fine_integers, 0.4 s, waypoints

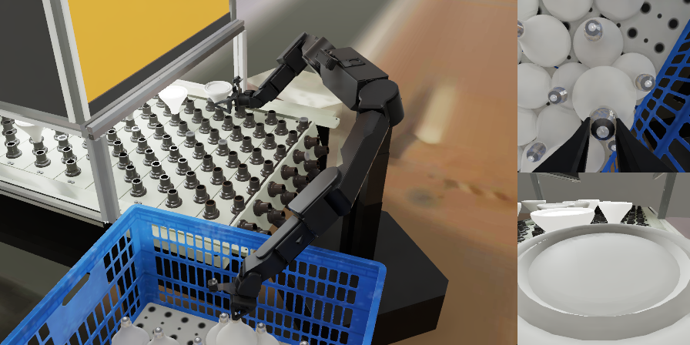R 299 -564 88, 85 -51 -10, -52 -86 -1, 98. L 573 463 -55, 31 -5 -95, -29 -96 -4, 24. Camera 880 1477 1156, -29 -77 -56, -94 35 0
29878,-56404,8800,20190,-5677,18341,9849,57251,46251,-5516,30642,-4667,4936,2400

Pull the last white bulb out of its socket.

30370,-56800,8800,20140,-5803,18326,8514,57251,46251,-6516,30680,-4452,4752,1682
